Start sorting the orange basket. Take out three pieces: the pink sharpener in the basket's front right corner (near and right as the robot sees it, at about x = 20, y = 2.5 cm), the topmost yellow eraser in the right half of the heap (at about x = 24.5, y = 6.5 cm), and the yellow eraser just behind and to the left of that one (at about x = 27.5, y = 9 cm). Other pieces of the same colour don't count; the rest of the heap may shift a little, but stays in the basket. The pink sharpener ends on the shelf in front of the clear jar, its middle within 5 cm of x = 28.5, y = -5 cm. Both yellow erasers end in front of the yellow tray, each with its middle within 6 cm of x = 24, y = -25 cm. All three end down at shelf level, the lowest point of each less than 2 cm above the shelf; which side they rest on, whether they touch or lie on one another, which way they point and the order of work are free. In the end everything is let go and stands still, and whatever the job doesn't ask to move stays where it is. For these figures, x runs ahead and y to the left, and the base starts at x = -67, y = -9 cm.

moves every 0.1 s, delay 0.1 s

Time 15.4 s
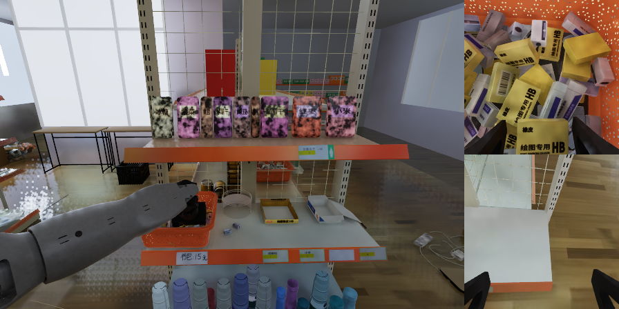C519 R587743368510559581599485499089e573661228 L463620421494580560600501509058e402573301 E500518

L501495501
hold
hold
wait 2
L500499500500500500469
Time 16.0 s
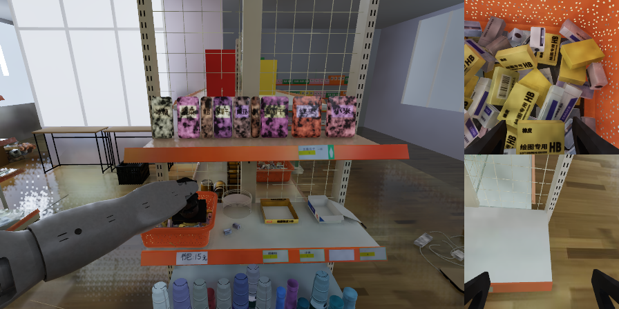C519 R587743368510559581599485499089e573661228 L463619421494580560600500509058e402572302 E500518

L500499500500500500469
L500498500500500500482
L500498500500500500491
L500499500500500500491
